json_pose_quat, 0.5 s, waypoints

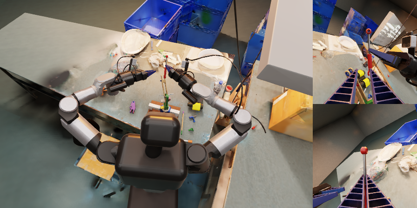R 575 -39 397, 77 64 -4, 52 -66 -55, 6. L 532 43 388, 59 -79 -14, -60 -56 57, 27. Camera -172 -22 1221, 49 3 -87, 8 -100 1
{"right": {"position": [0.575, -0.039, 0.397], "rotation": [0.413, -0.721, -0.041, -0.555], "gripper": 0.006}, "left": {"position": [0.532, 0.043, 0.388], "rotation": [0.456, 0.747, -0.118, 0.469], "gripper": 0.027}}

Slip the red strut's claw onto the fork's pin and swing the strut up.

{"right": {"position": [0.587, -0.013, 0.410], "rotation": [0.426, -0.711, -0.069, -0.555], "gripper": 0.000}, "left": {"rotation": [0.456, 0.747, -0.119, 0.469], "gripper": 0.028}}
